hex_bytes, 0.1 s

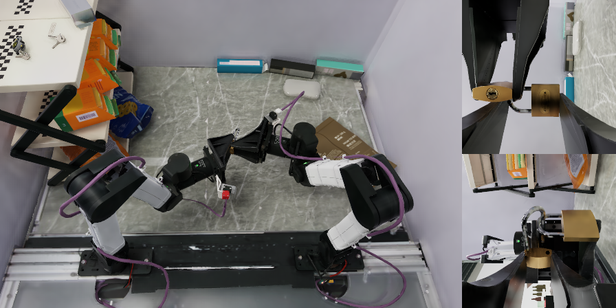R 49 745 475, -96 4 28, 4 100 -2, 29. L 33 773 496, 89 -4 45, 5 100 0, 57. Camera 943, 4 86 52, 100 -4 0

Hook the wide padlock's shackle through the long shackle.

800800800800800800FFF800800800800800800D0B
